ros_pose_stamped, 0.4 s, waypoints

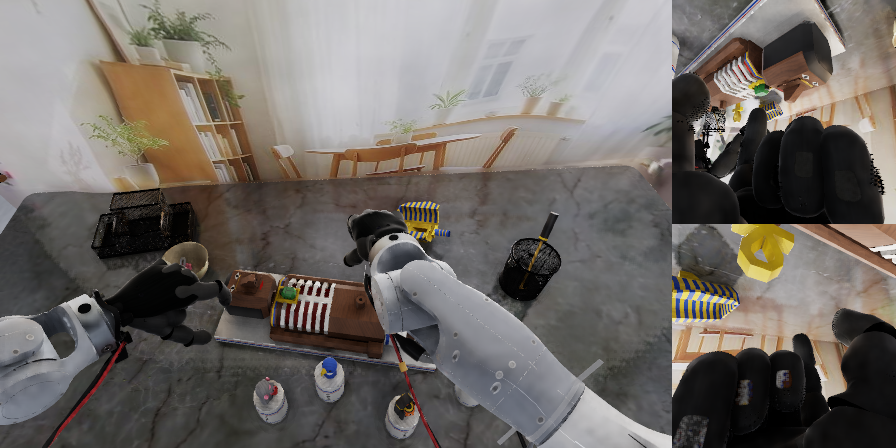R 550 -47 125, 23 52 -82, -95 30 -8, 30, tips -16 -131 216, -3 -162 200, -6 -114 116, 1 -118 100, 4 -112 83. L 395 182 151, -13 -56 -82, 94 -34 8, 43, tips -24 141 199, -14 189 192, -14 134 98, -5 130 90, 3 129 80. Camera 93 -19 711, 66 1 -75, -1 -100 -2
right_pose: {position: {x: 0.5500, y: -0.0475, z: 0.1249}, orientation: {x: -0.574, y: 0.762, z: 0.146, w: 0.262}}
right_gripper: {position: 0.0302}
right_thumb: {thumb_x: -0.0163, thumb_y: -0.1309, thumb_z: 0.2162}
right_index: {index_x: -0.0028, index_y: -0.1619, index_z: 0.2001}
right_middle: {middle_x: -0.0061, middle_y: -0.1144, middle_z: 0.1157}
right_ring: {ring_x: 0.0011, ring_y: -0.1177, ring_z: 0.0999}
right_little: {little_x: 0.0040, little_y: -0.1124, little_z: 0.0831}
left_pose: {position: {x: 0.3951, y: 0.1819, z: 0.1511}, orientation: {x: 0.787, y: 0.537, z: -0.224, w: 0.205}}
left_gripper: {position: 0.0429}
left_thumb: {thumb_x: -0.0244, thumb_y: 0.1410, thumb_z: 0.1987}
left_index: {index_x: -0.0137, index_y: 0.1886, index_z: 0.1917}
left_middle: {middle_x: -0.0136, middle_y: 0.1342, middle_z: 0.0980}
left_ring: {ring_x: -0.0049, ring_y: 0.1296, ring_z: 0.0904}
left_little: {little_x: 0.0030, little_y: 0.1285, little_z: 0.0801}

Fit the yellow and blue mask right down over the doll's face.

right_pose: {position: {x: 0.5913, y: -0.1293, z: 0.1079}, orientation: {x: -0.535, y: 0.783, z: 0.159, w: 0.275}}
right_gripper: {position: 0.0334}
right_thumb: {thumb_x: -0.0154, thumb_y: -0.1317, thumb_z: 0.2159}
right_index: {index_x: -0.0028, index_y: -0.1618, index_z: 0.2000}
right_middle: {middle_x: -0.0059, middle_y: -0.1144, middle_z: 0.1160}
right_little: {little_x: 0.0039, little_y: -0.1125, little_z: 0.0829}
left_pose: {position: {x: 0.3952, y: 0.1819, z: 0.1511}, orientation: {x: 0.787, y: 0.537, z: -0.224, w: 0.205}}
left_gripper: {position: 0.0423}
left_index: {index_x: -0.0142, index_y: 0.1894, index_z: 0.1919}
left_middle: {middle_x: -0.0135, middle_y: 0.1342, middle_z: 0.0981}
